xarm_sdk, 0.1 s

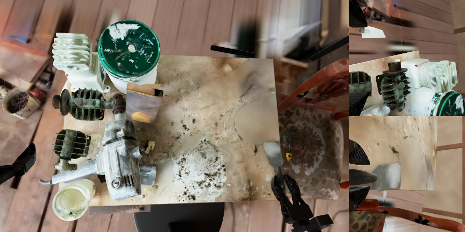R 188 -313 21, 89 11 -45, 12 -99 0, 37. L 330 535 255, 65 -14 -74, -21 -98 0, 105. Camera 288 199 859, 17 -12 -98, -1 -99 12
right.set_servo_cartesian([188.4, -313.1, 20.6, -179.7, -63.2, 6.6])
right.set_gripper_position(297)
left.set_servo_cartesian([329.6, 534.9, 254.8, 179.8, -41.8, -12.0])
left.set_gripper_position(850)

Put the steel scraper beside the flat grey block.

right.set_servo_cartesian([188.3, -313.5, 23.8, -180.0, -63.2, 7.0])
right.set_gripper_position(0)
